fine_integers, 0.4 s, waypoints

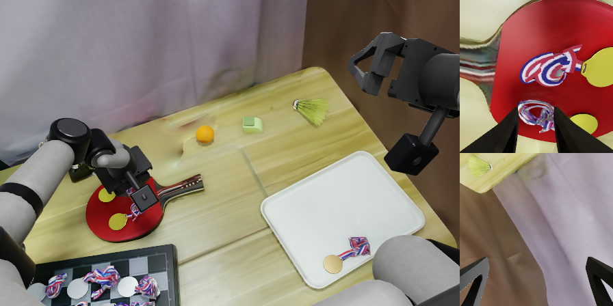R 277 -256 449, 79 3 -61, 30 85 43, 89. L 483 106 44, -1 -2 -100, -23 97 -1, 33. Camera 19 72 825, 50 -22 -84, -40 -92 0
27676,-25627,44940,5989,21690,3373,8926,48325,10621,4412,3611,-31131,225,3250

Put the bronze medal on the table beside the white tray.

27676,-25627,44940,5989,21690,3373,8926,42965,3474,9118,5302,-31041,127,3886
